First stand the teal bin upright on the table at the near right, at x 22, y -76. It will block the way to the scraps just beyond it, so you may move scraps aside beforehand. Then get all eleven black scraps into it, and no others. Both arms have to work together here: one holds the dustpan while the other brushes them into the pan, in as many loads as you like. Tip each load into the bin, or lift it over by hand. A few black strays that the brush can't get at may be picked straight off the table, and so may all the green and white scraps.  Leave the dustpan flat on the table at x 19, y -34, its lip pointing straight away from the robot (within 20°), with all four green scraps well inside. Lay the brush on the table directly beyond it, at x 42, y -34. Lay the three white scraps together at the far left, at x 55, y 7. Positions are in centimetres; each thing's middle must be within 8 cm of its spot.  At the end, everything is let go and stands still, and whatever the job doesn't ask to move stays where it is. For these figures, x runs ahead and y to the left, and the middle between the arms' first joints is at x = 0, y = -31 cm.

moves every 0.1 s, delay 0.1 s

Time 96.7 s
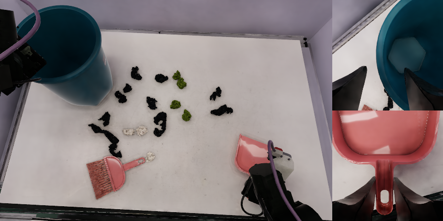C570 R569683253518587546593500463026 L409622320447563557568492573060

R463502519500491501490 L495509494493501491500
R460504523501492501490 L491516498491501489500
R464504524503494502490 L488527506490502489500
R466502524506495503490 L488536511490503490500
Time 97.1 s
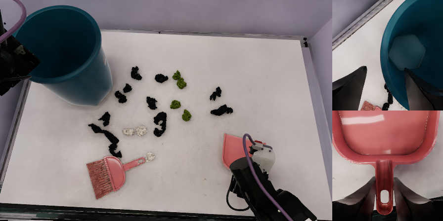C570 R558685257514589543597496475026 L406623320452570553567490574060

R475506520506498503490 L489536513492503493500
R482510515505499502490 L489533515495503496500
R490509511504501502490 L489530517498503498500
R494506508503501502490 L489529517499503499500
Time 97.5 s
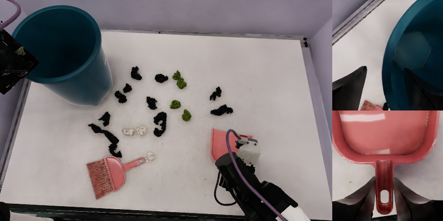C570 R552687261511588546598499479026 L402633323456576549567491574060

R498504505503501501535 L491521513499503499500
R499504503502501500535 L495513510
R500505502501501500533 L498507506
R501505501 L499505504
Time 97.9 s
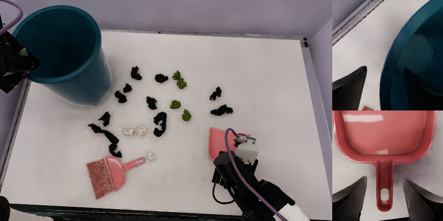C570 R551686263510587548598500479059 L400636326457576549567491574060

R501505499 L499506503
R502505498 L499506502
R503505497 L499506502
R503505496 L499506501499501500460
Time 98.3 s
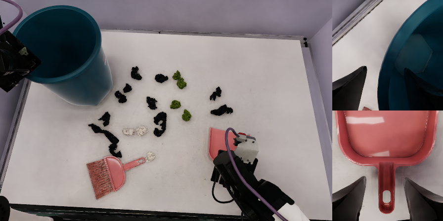C570 R551687263510587549598501478059 L400637327458576550568490573060

R503504496 L499505500499500500460
R502502498 L500503499499500500460
L500500499500500500478
L499500498499499501483
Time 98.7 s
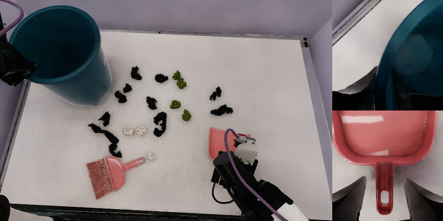C570 R552688263511587548598500478060 L401638327458576550569491572017

L499500498500499500483
L499500498500499500483
R500485497 L499500498
R500471494
R499468494
R496456495
